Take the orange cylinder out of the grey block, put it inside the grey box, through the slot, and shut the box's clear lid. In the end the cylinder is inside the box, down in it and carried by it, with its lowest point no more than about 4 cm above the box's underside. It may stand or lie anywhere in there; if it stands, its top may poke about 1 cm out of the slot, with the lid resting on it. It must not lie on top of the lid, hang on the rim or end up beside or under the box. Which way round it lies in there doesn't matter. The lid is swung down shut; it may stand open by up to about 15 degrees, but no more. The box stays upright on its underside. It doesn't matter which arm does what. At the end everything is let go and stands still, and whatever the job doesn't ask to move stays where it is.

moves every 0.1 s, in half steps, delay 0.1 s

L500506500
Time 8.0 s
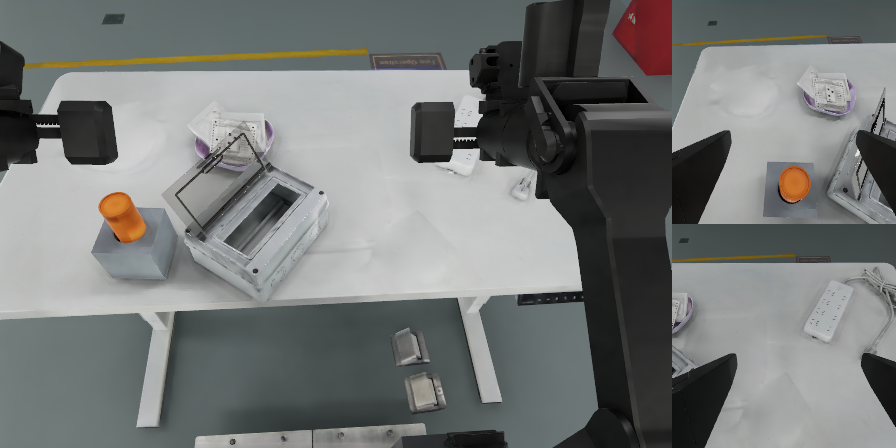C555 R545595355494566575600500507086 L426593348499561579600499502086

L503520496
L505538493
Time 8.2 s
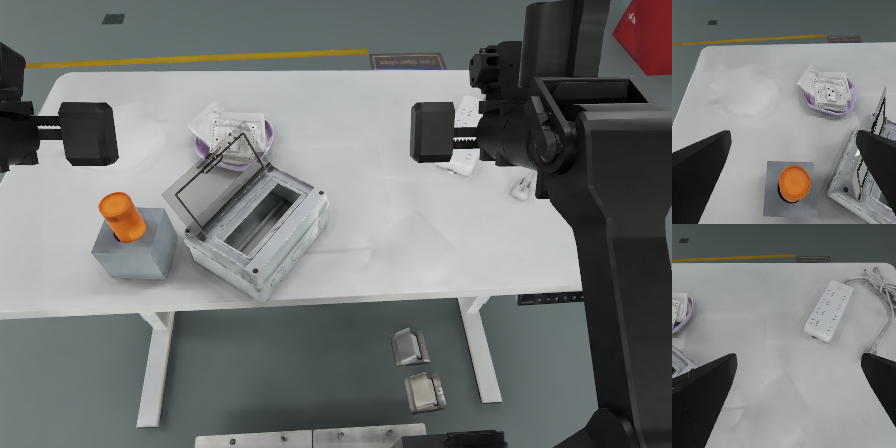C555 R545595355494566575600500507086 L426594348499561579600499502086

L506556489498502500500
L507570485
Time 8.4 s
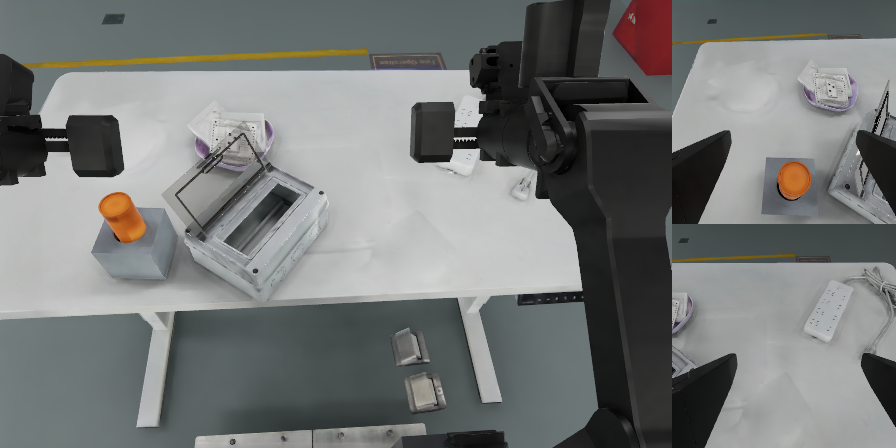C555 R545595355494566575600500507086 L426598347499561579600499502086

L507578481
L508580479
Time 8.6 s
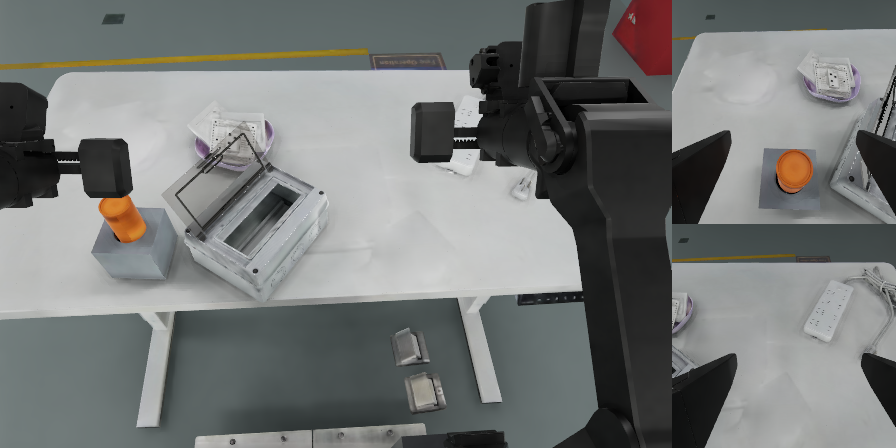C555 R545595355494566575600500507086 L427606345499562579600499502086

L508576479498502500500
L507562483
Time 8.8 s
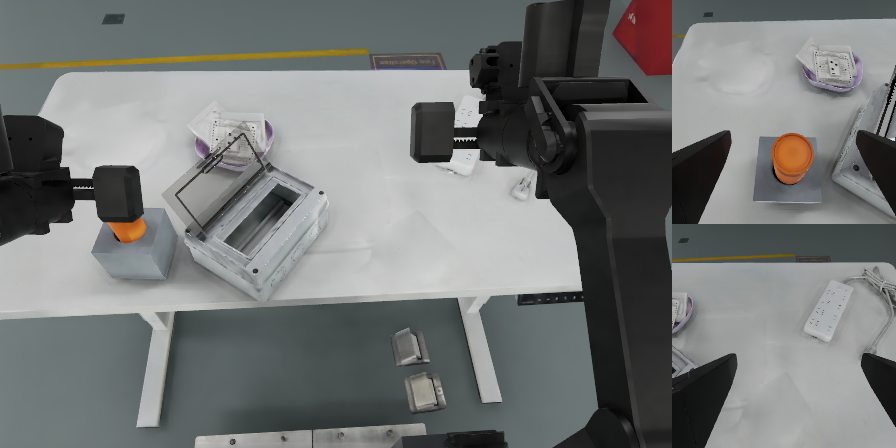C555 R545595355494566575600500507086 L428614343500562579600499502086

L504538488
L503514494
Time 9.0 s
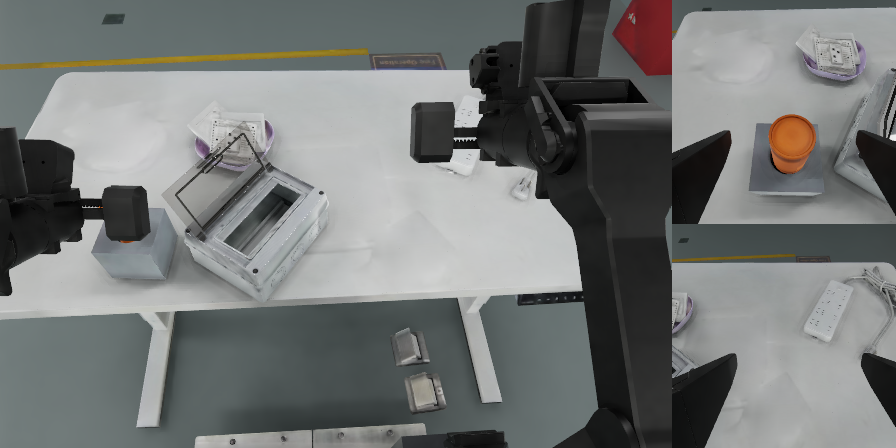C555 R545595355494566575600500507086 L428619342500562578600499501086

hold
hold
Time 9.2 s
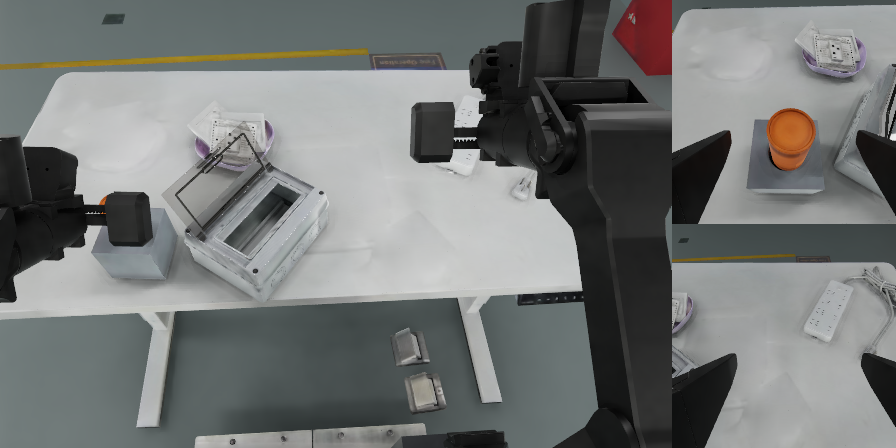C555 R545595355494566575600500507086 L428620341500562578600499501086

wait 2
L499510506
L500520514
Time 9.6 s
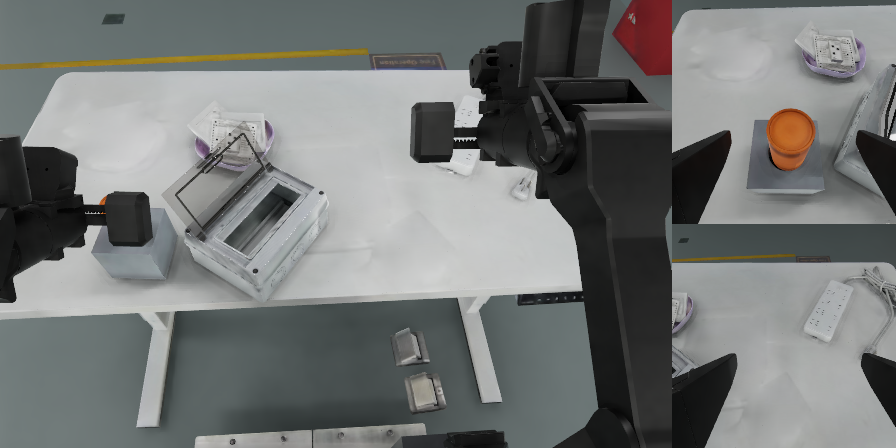C555 R545595355494566575600500507086 L428620341500562578600499501086

L500520512
L500520512500500500487
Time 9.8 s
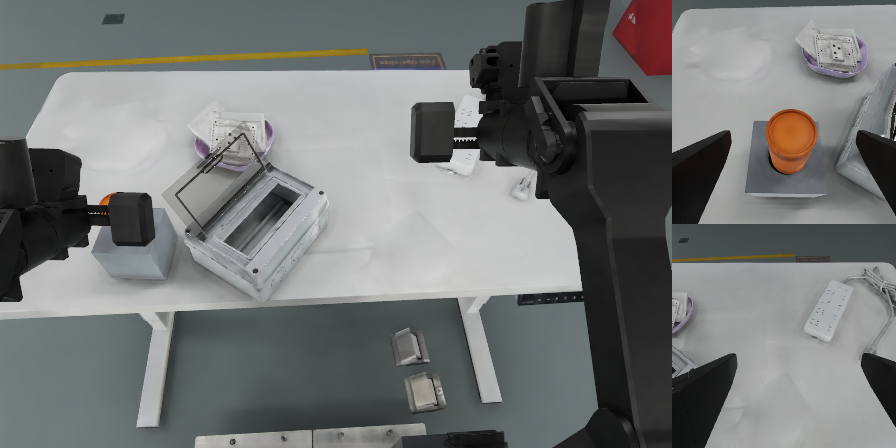C555 R545595355494566575600500507086 L428622343500562578600499501086

L500524514500500500487
L498522512
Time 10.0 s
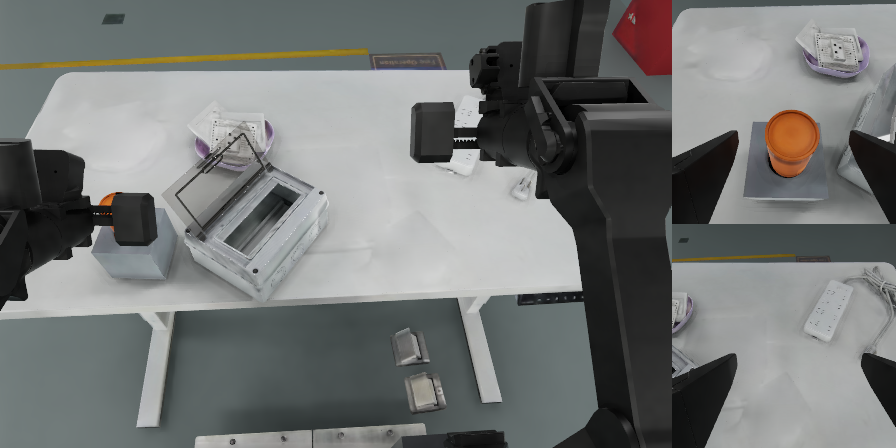C555 R545595355494566575600500507086 L428624344500562579600499501073

L500522512498500500494
L500522512500500500489
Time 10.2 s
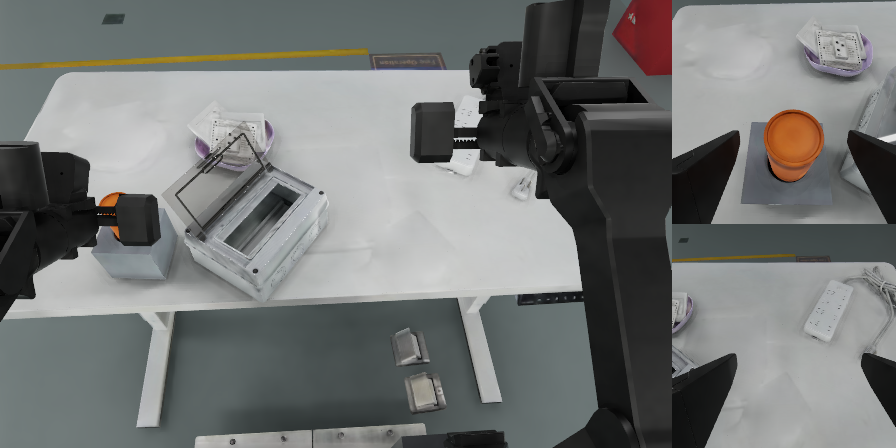C555 R545595355494566575600500507086 L428626345500562579600499501069

L500518510
L499512508
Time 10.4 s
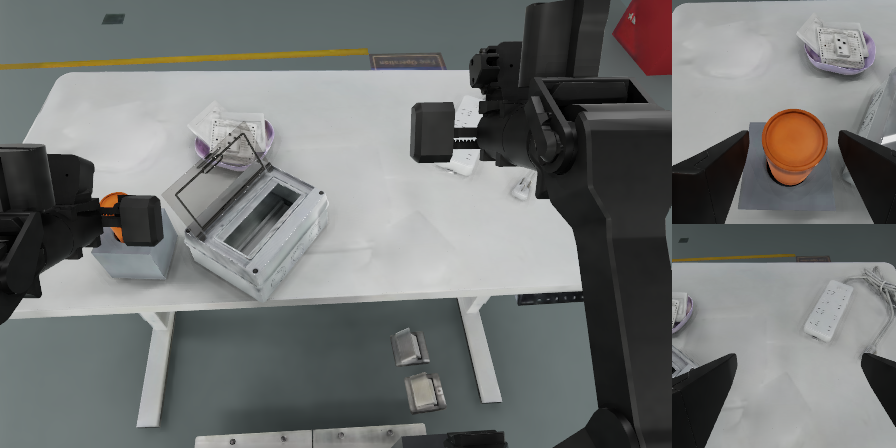C555 R545595355494566575600500507086 L428628346500562579600499501063

L499512506
L501512504498500500494
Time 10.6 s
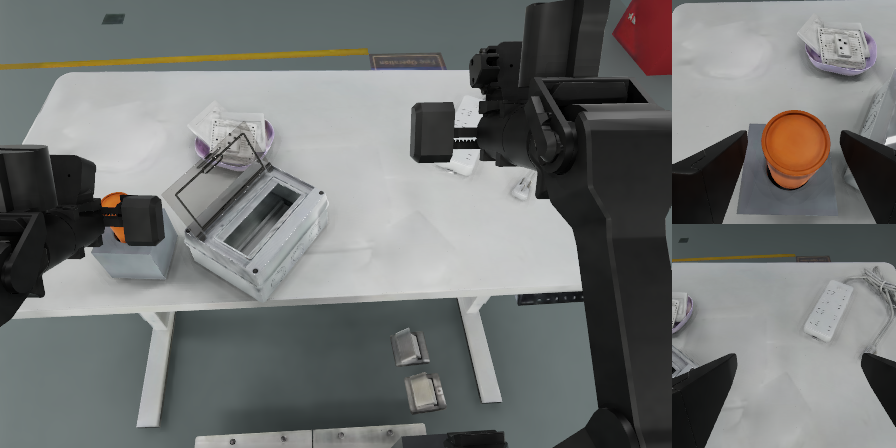C555 R545595355494566575600500507086 L428629347500562579600499501064

L501508504498500500494
L500504502500500500466
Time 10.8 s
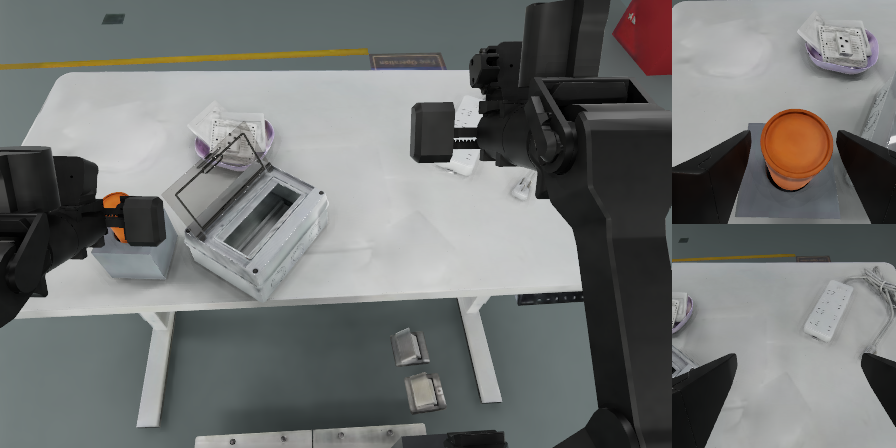C555 R545595355494566575600500507086 L428630347500562578600499501057

L500502500500500500469
L500500500500500500481
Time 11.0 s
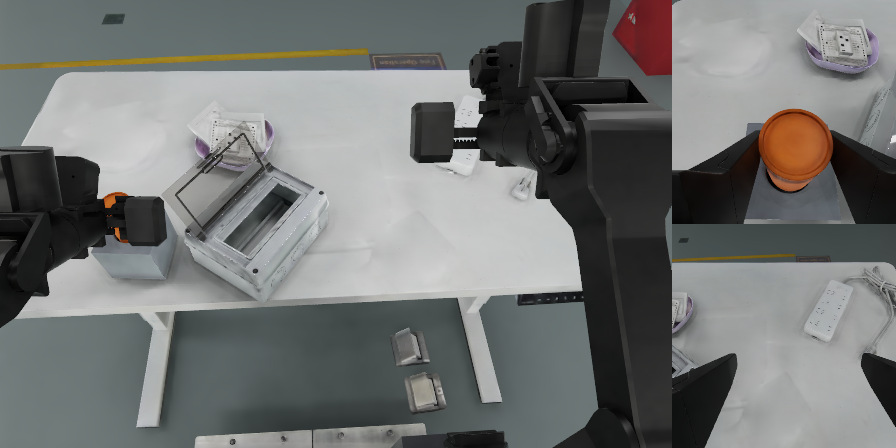C555 R545595355494566575600500507086 L428630347500562578600499501042

L500502500500500500485
L502500500500500500485
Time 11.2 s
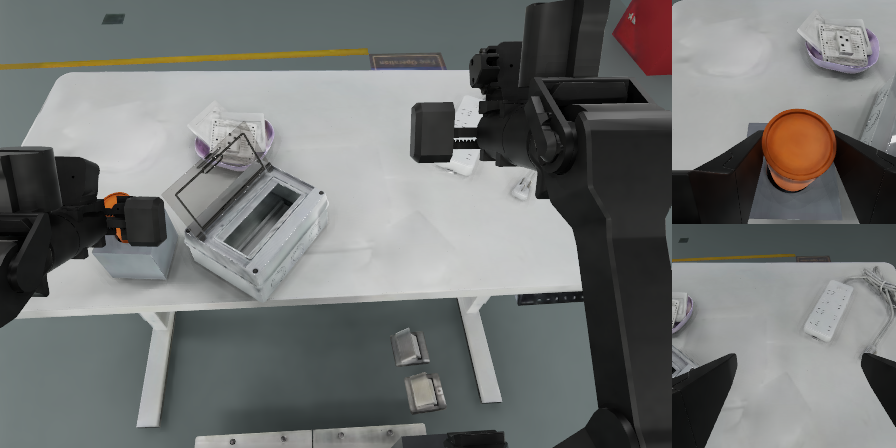C555 R545595355494566575600500507086 L428630347500562578600499501040

L500502500500500500485
L500492500
L500484500
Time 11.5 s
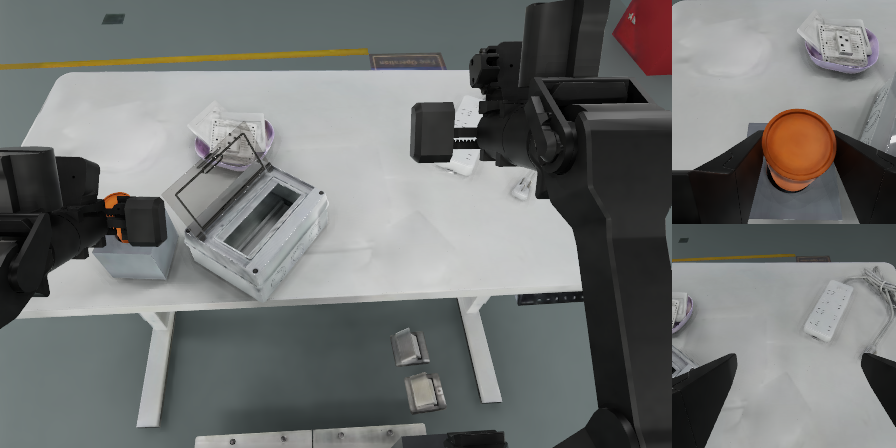C555 R545595355494566575600500507086 L428630347500562578600499501040

L500472500
L500470500
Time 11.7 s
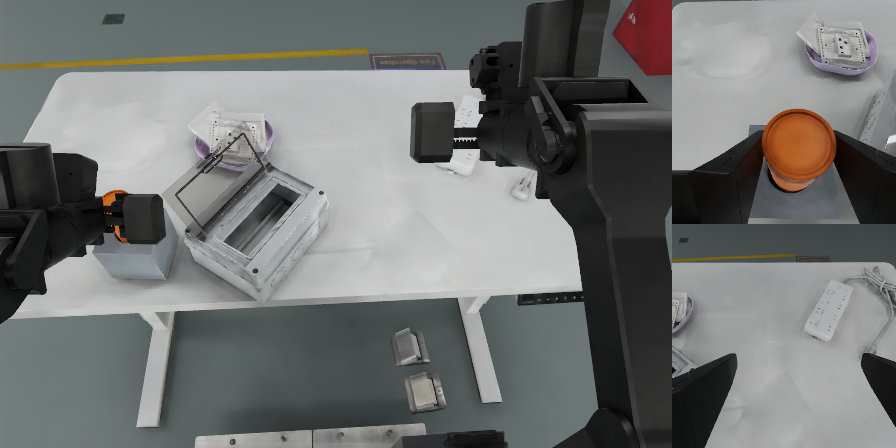C555 R545595355494566575600500507086 L428628347500562578600499501040

L500478502
L500478502
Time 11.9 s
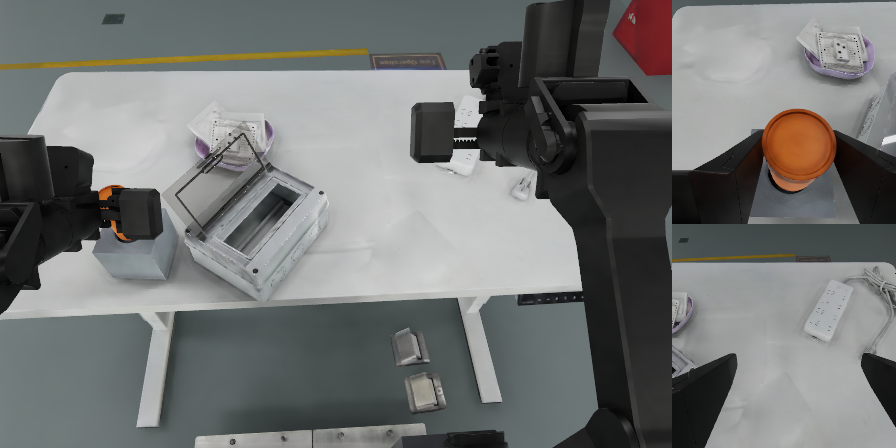C555 R545595355494566575600500507086 L428626347500562578600499501040

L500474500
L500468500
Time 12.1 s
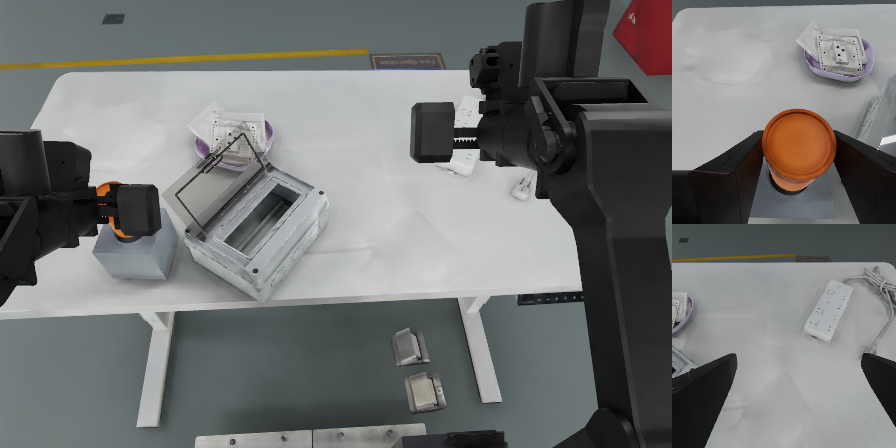C555 R545595355494566575600500507086 L428624348500562578600499501039

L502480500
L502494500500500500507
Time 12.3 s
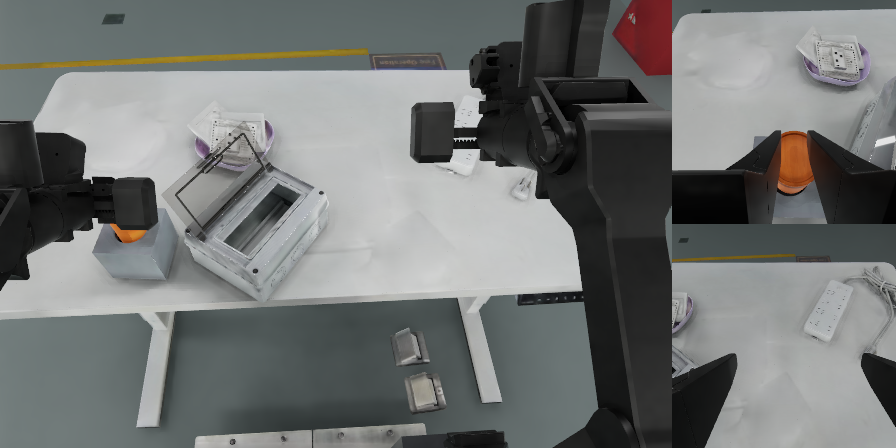C555 R545595355494566575600500507086 L428621348500562579600499501021

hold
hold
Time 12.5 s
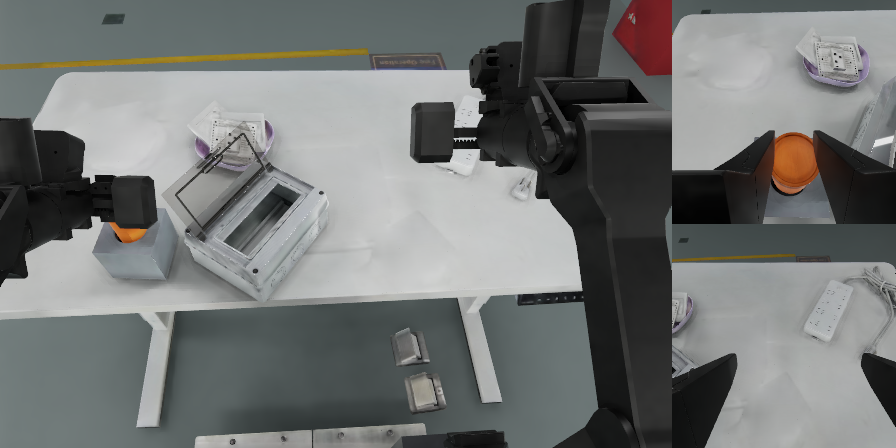C555 R545595355494566575600500507086 L428620347500562579600499501025

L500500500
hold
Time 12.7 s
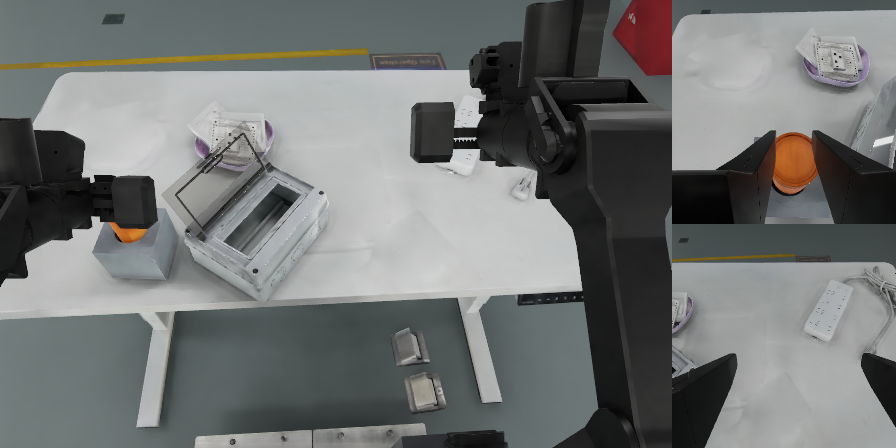C555 R545595355494566575600500507086 L428620347500562579600499501024

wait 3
L500500500500500500537
L500500500500500500537
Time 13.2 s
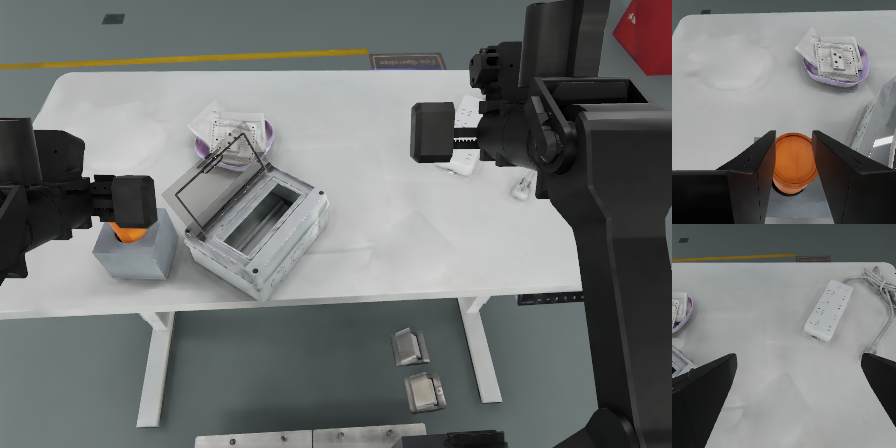C555 R545595355494566575600500507086 L428620348500562579600499501031

L500500500500500500524
hold
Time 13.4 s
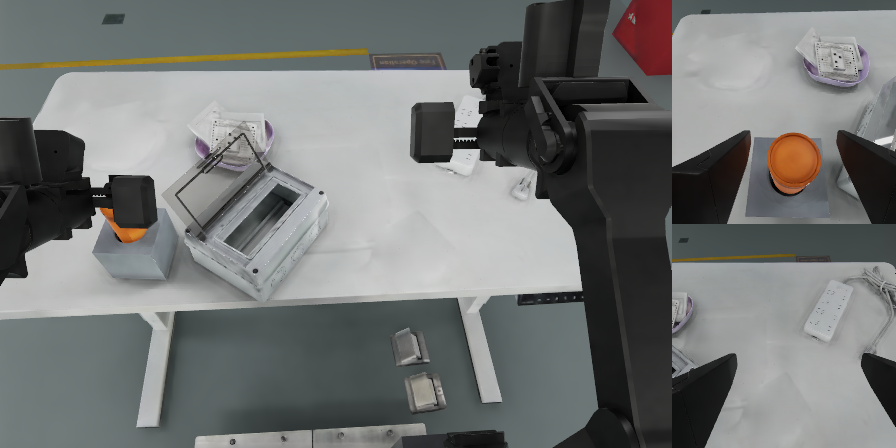C555 R545595355494566575600500507086 L428620348500562578600499501061

hold
hold
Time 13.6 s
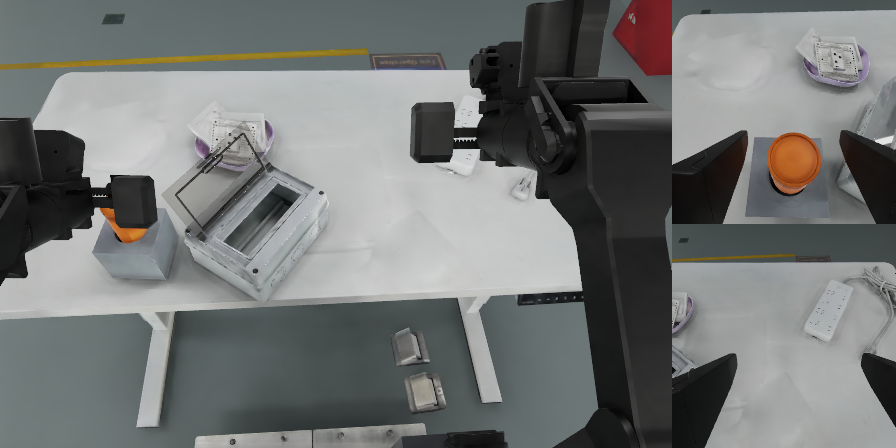C555 R545595355494566575600500507086 L428620348500562578600499501063

hold
hold
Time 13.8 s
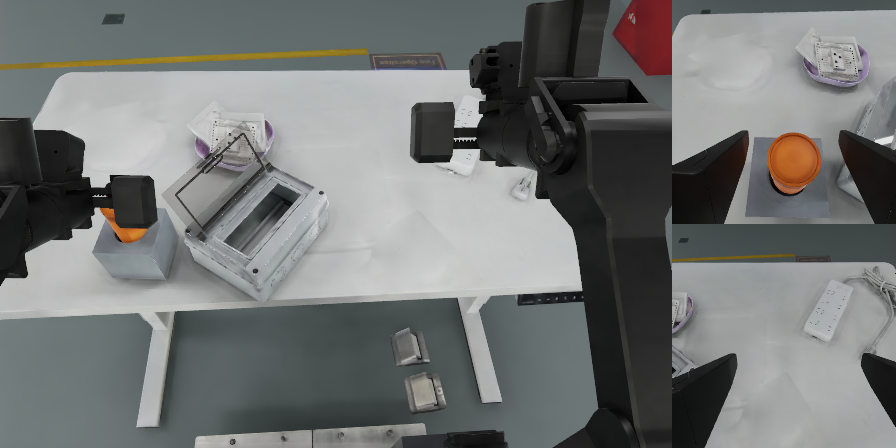C555 R545595355494566575600500507086 L428620348500562578600499501062

hold
L500512500
L500524500
L500520500
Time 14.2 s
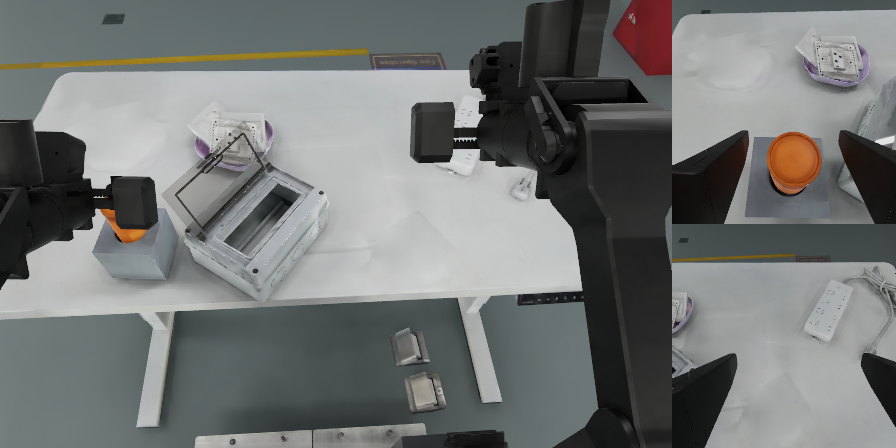C555 R545595355494566575600500507086 L428622348500562579600499501062

L500520500
L500524500
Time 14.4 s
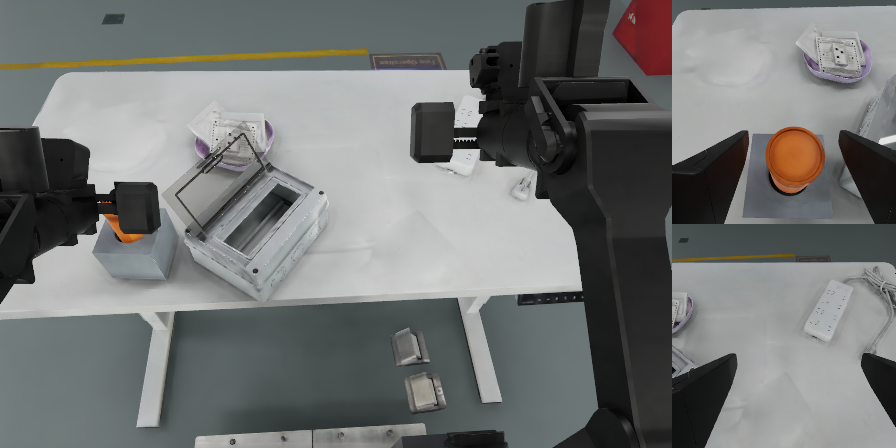C555 R545595355494566575600500507086 L428624348500562578600499501062

L500520500
L500522500
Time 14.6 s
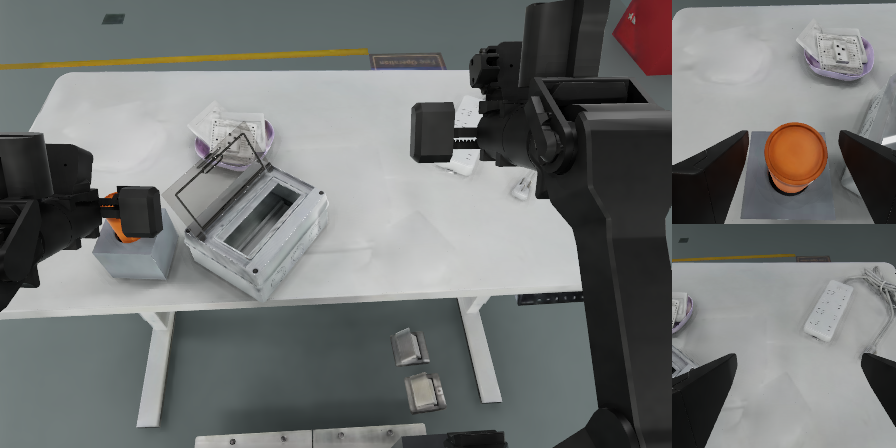C555 R545595355494566575600500507086 L428626348500562578600499501062

L500522500
L500520500
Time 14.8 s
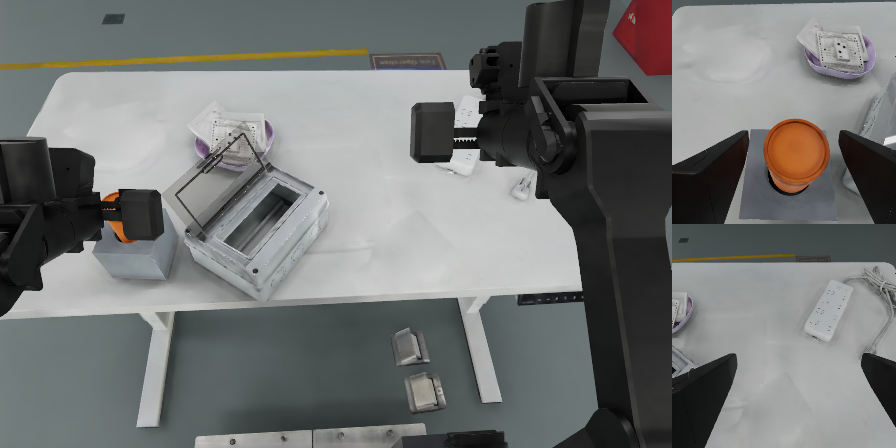C555 R545595355494566575600500507086 L428628348500562579600499501062

L500512498
L500512498
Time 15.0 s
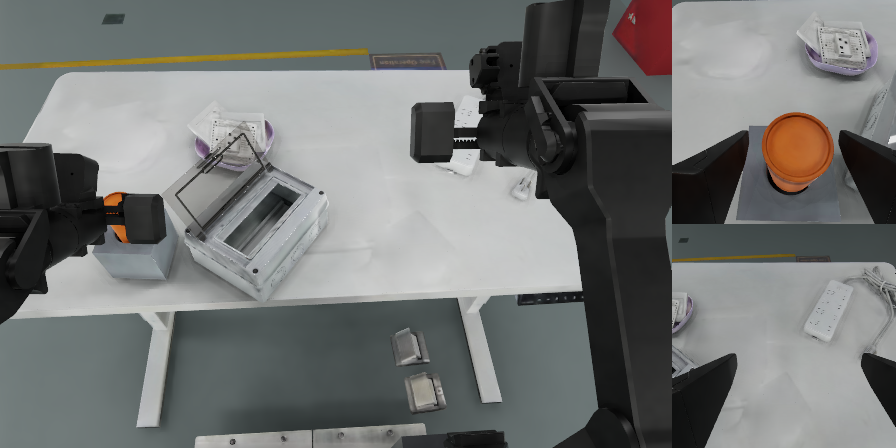C555 R545595355494566575600500507086 L428629348500562578600499501062

L500512500
L500508500
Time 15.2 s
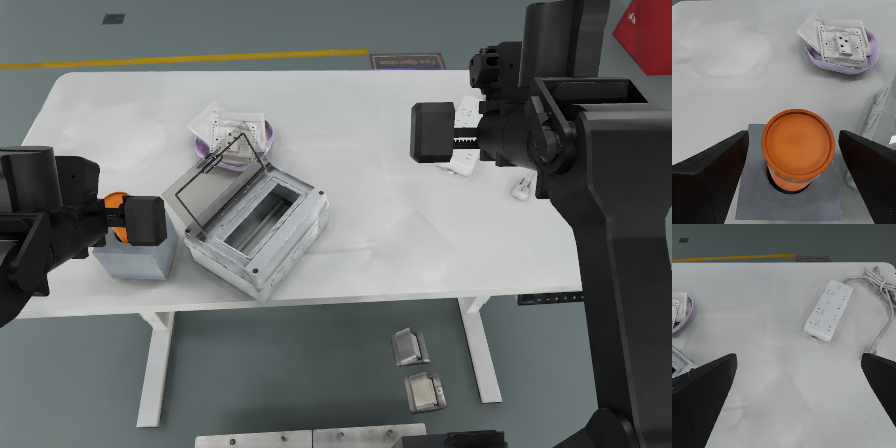C555 R545595355494566575600500507086 L428630348500562579600499501062

L500502500500500500463
L500502500498500500463
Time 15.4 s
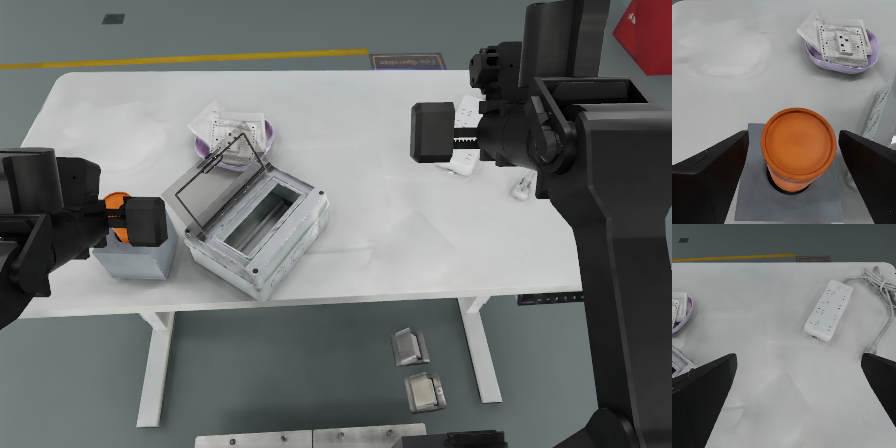C555 R545595355494566575600500507086 L428631348500562579600499501055

L500502500498500500477
L500500500500500500485
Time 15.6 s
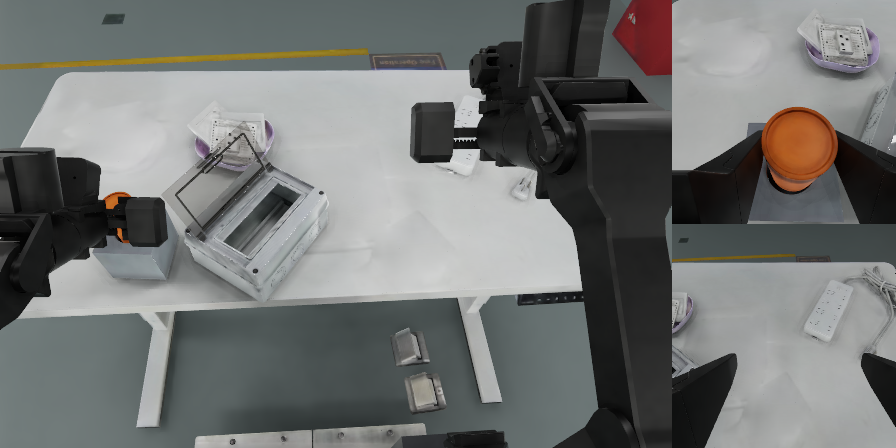C555 R545595355494566575600500507086 L428631348500562578600499501040

L500500498500500500485
L500500500500500500485
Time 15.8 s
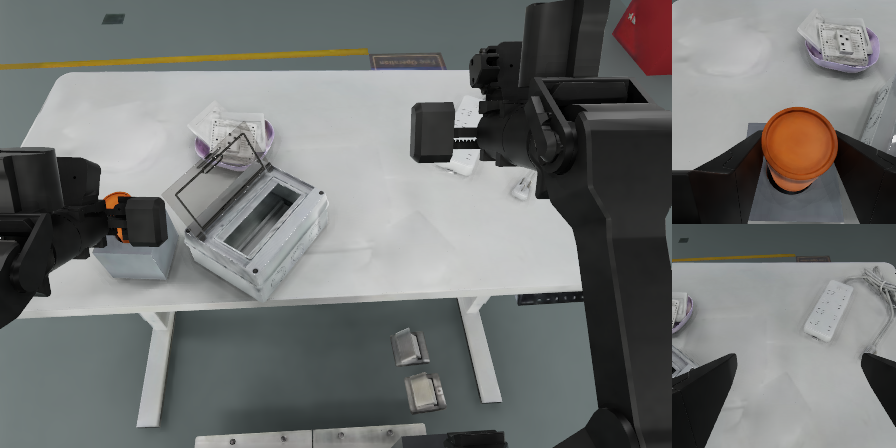C555 R545595355494566575600500507086 L428631348500562578600499501040

L500492500
L500482500
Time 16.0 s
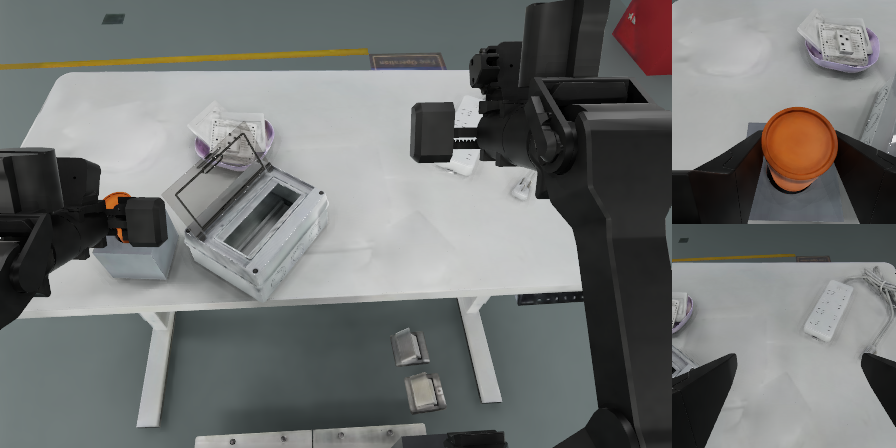C555 R545595355494566575600500507086 L428631348500562578600499501040

L502474500
L502470500
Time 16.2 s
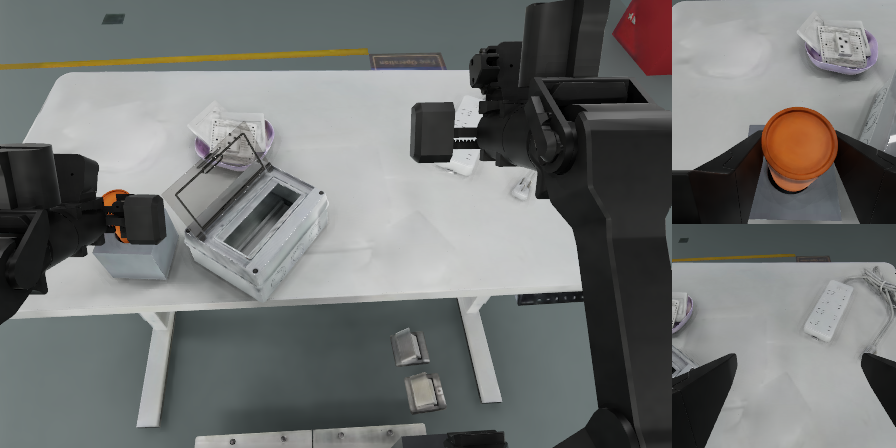C555 R545595355494566575600500507086 L428629348500562578600499501040

L500478500
L500480500
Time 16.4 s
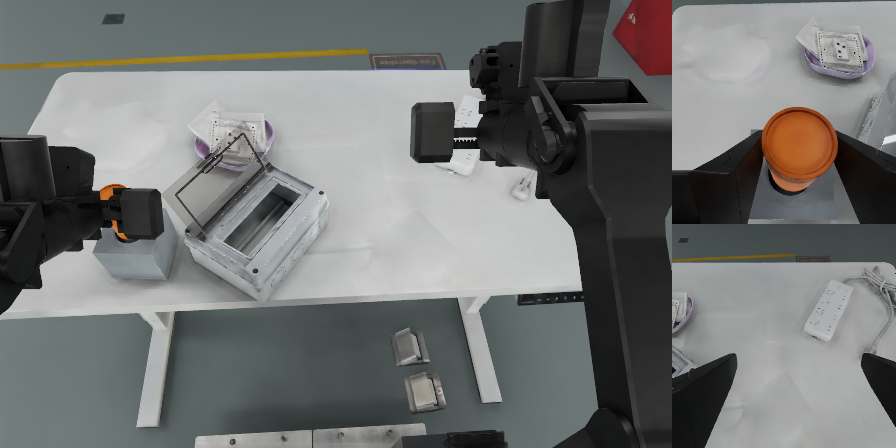C555 R545595355494566575600500507086 L428626348500562578600499501040

L500476500
L500470500
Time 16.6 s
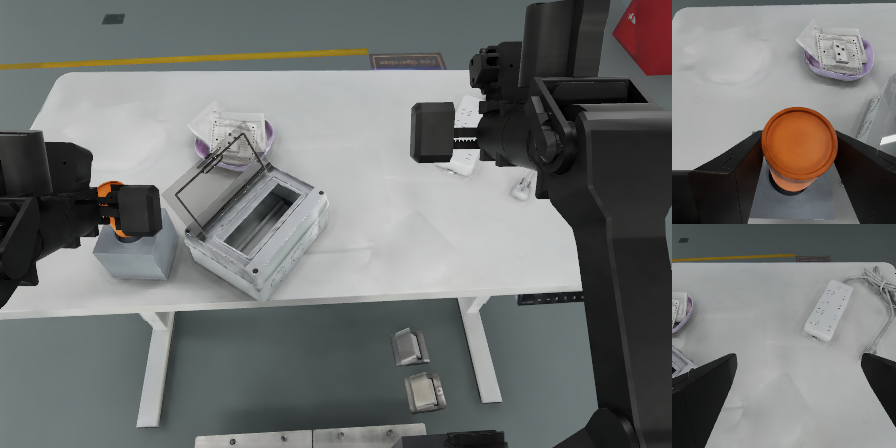C555 R545595355494566575600500507086 L428624348500562578600499501040

L500480500
L502494500
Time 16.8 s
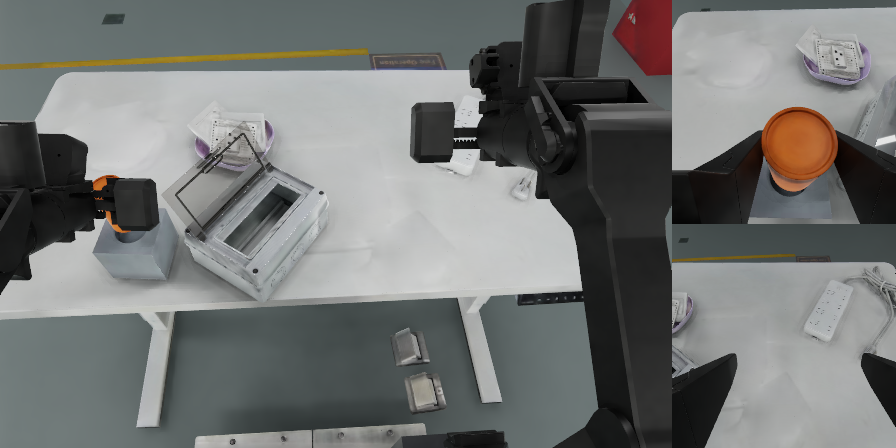C555 R545595355494566575600500507086 L428621348500562578600499501040

hold
hold
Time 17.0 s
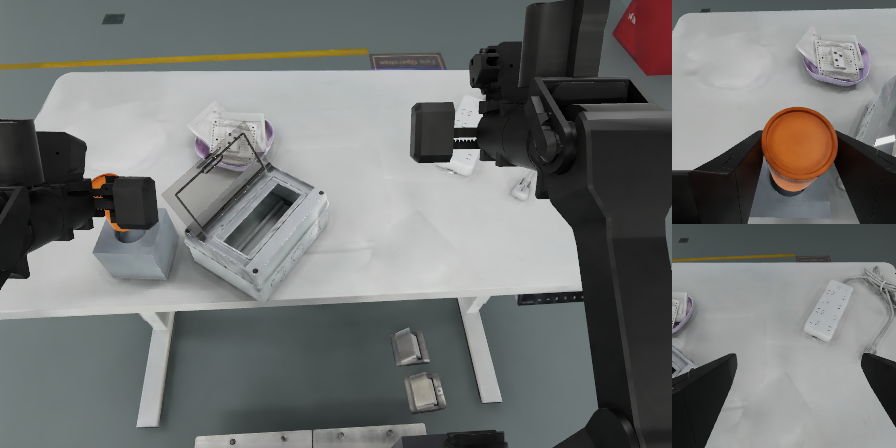C555 R545595355494566575600500507086 L428621348500562578600499501040

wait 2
L511496494
L540488476498504500490
L572472455496506499490
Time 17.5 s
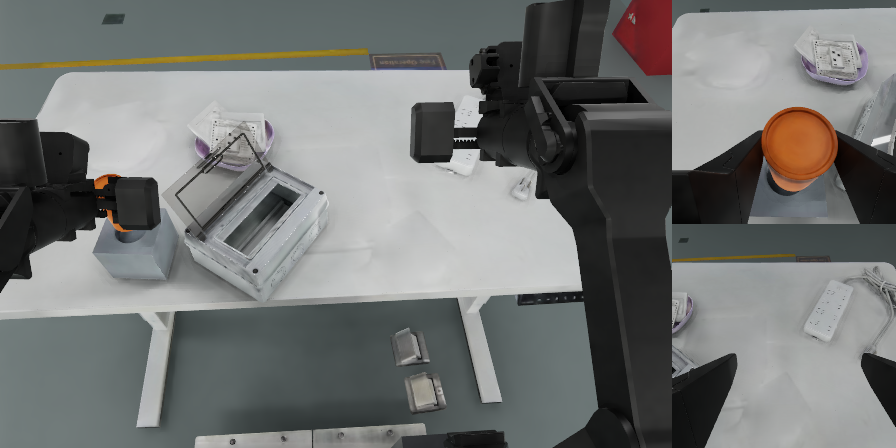C555 R545595355494566575600500507086 L430621347500563578600499500040

L586466435496506499490
L579464426498506500490
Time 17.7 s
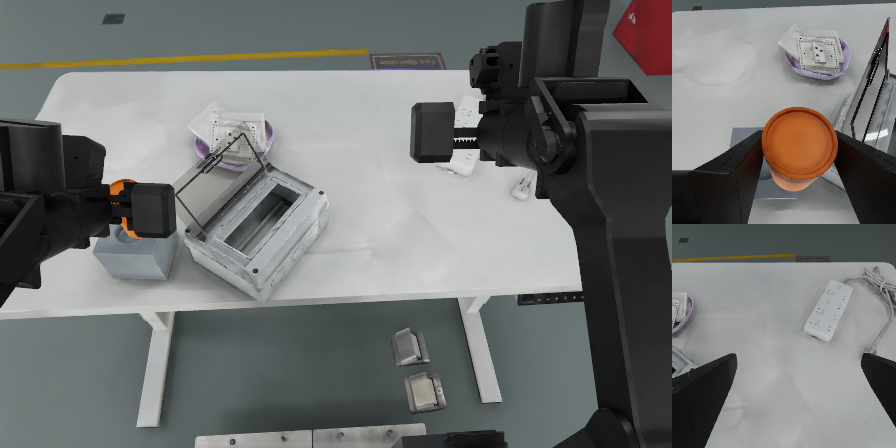C555 R545595355494566575600500507086 L438618342503564577600499498040

L560468433
L534478455502504500490
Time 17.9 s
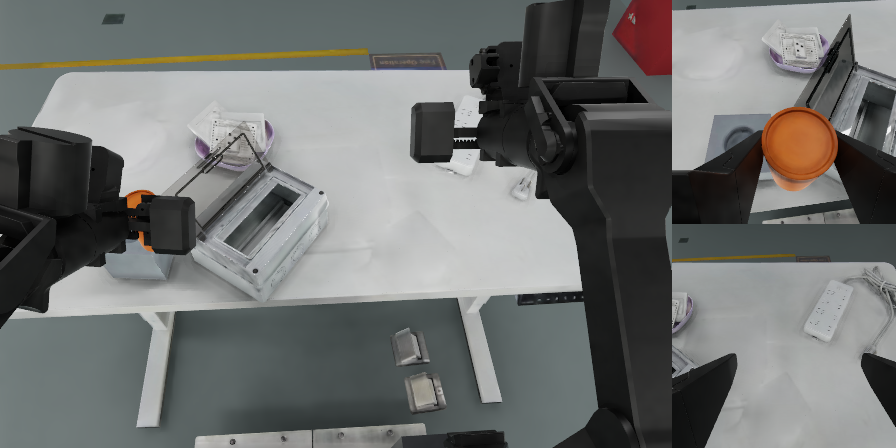C555 R545595355494566575600500507086 L446614334504564577600499496040

L511490480
L501498494
